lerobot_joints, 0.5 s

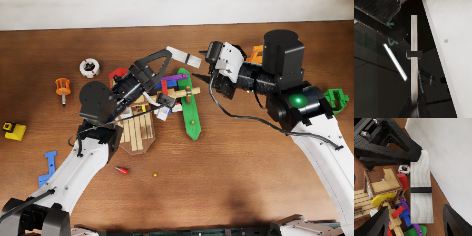R joints 16 81 76 -23 -38 -41, 369 -38 354, 49 78 -38, 86 -36 36, 47. L joints -16 84 47 49 34 111, 394 37 358, 63 -76 17, 45 16 -88, 4. Camera 19 32 914, 37 -2 -93, -4 -100 0
{"right_j1.pos": 15.9, "right_j2.pos": 81.3, "right_j3.pos": 76.1, "right_j4.pos": -22.8, "right_j5.pos": -38.2, "right_j6.pos": -41.1, "right_grip.pos": 49, "left_j1.pos": -16.4, "left_j2.pos": 84.4, "left_j3.pos": 47.3, "left_j4.pos": 49.1, "left_j5.pos": 34.0, "left_j6.pos": 110.8, "left_grip.pos": 4}

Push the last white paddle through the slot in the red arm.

{"right_j1.pos": 15.8, "right_j2.pos": 82.9, "right_j3.pos": 76.3, "right_j4.pos": -23.1, "right_j5.pos": -38.2, "right_j6.pos": -41.1, "right_grip.pos": 50, "left_j1.pos": -16.4, "left_j2.pos": 84.4, "left_j3.pos": 47.4, "left_j4.pos": 49.1, "left_j5.pos": 34.0, "left_j6.pos": 110.8, "left_grip.pos": 0}
